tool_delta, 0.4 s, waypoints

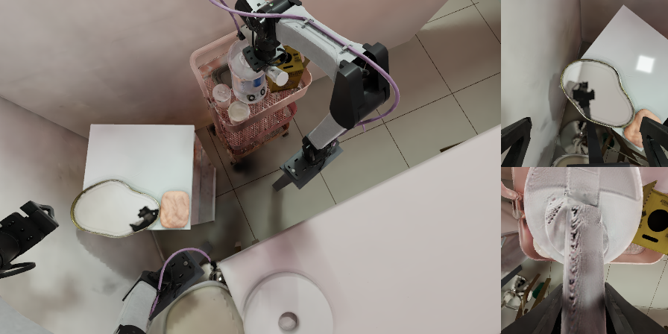R 52 697 453, -5 98 19, 83 -6 55, 29. L -442 547 -22, -27 89 36, 78 -1 62, 89. Camera 969, 3 98 18, 100 -3 0

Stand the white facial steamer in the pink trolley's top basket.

R492505535496500502471 L500500500500500500501
